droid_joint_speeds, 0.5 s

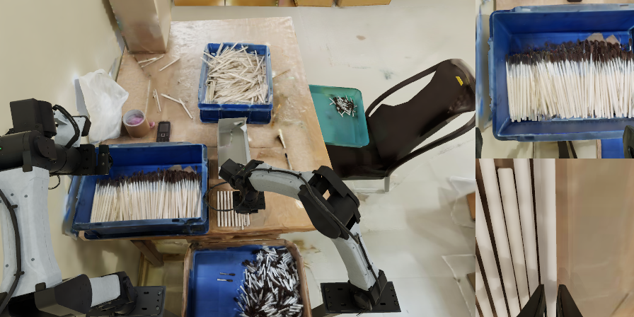R joints 48 129 91 -53 0 46, 277 -22 25, -1 0 -100, 4 -100 0, 10. L joints 13 76 98 -84 6 11, 270 376 355, 48 0 -88, 2 -100 1, 98. Camera -112 26 950, 55 -2 -84, -2 -100 1

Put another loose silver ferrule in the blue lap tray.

[0.00, -0.03, 0.02, -0.04, 0.00, 0.00, 0.86, 0.00, 0.00, 0.00, 0.00, 0.00, 0.00, 0.00]
